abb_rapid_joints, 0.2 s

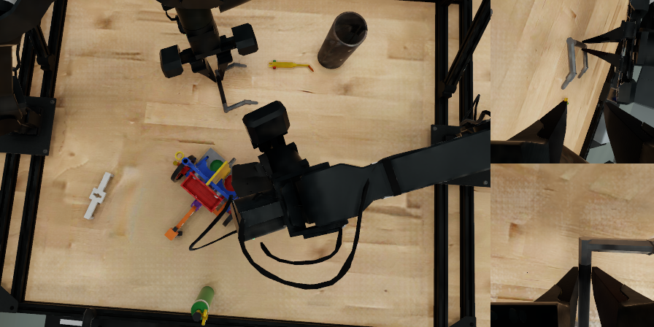R joints 27 124 92 -56 24 -82, -118 -57 51, 36 21 -91, -33 94 8, 10. L joints 22 112 88 -56 51 -14, 13 40 161, -69 -37 -62, -54 -32 78, 26. Camera 148 21 756, -12 -1 -99, -7 100 0
T_ROB_R: MoveAbsJ [26.8,123.9,91.7,-55.9,24.3,-82.5], vmax, fine, tool0;
T_ROB_R: g_MoveTo 9.5;
T_ROB_L: MoveAbsJ [21.9,111.6,88.1,-56.0,51.1,-14.0], vmax, fine, tool0;
T_ROB_L: g_MoveTo 26.2;

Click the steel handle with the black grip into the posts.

T_ROB_R: MoveAbsJ [26.2,126.7,97.4,-56.0,27.1,-93.7], vmax, fine, tool0;
T_ROB_R: g_MoveTo 0.0;
T_ROB_L: MoveAbsJ [19.3,112.7,91.1,-60.3,48.2,-5.1], vmax, fine, tool0;
T_ROB_L: g_MoveTo 25.2;
